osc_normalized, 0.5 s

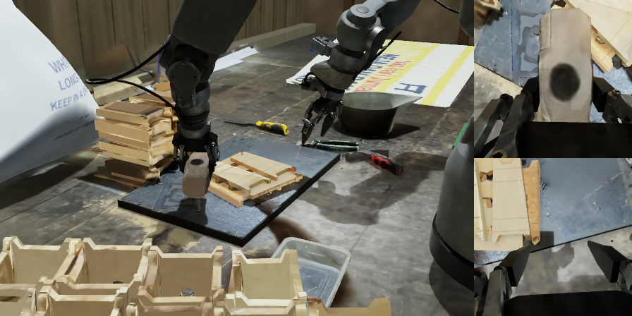R 380 -73 125, 32 -7 -94, -23 -97 0, 79. L 528 221 102, 17 -30 -94, -88 -48 -1, 52. Camera -52 1023 551, 47 -79 -38, -86 -51 0

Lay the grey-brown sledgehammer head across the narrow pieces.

[0.000, 0.000, 0.000, 0.000, 0.000, 0.000, -0.56, -0.053, -0.346, 0.039, -0.004, 0.003, -0.360, 0.79]
